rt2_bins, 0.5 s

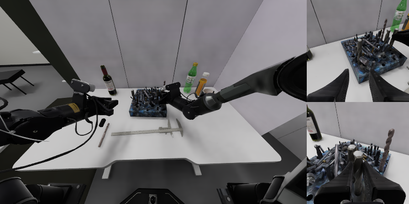R 425 -63 139, 83 49 -28, 50 -86 -2, 16. L 293 169 202, 82 -38 -43, -43 -90 -1, 32. Camera 17 -11 456, 73 0 -68, 0 -100 0

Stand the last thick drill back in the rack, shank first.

0 128 128 129 128 128 128 255 128 128 128 128 128 128 173
